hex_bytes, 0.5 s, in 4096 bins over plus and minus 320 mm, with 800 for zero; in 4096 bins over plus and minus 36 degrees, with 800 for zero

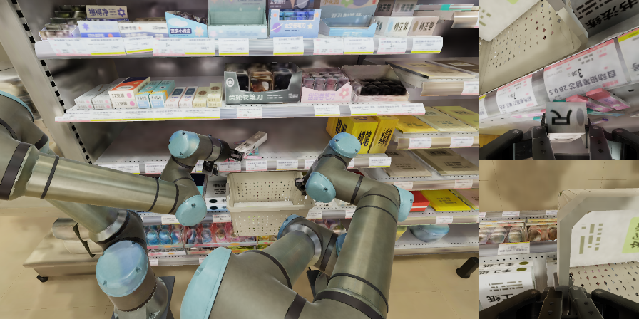R 244 587 639, -13 91 40, -99 -12 -3, 4. L -12 470 733, 48 54 69, -82 0 57, 37. Camera 1316, 0 56 83, 100 1 0

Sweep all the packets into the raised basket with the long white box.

7FB7E67FC800800800FE98017707FDA6D800980FFD
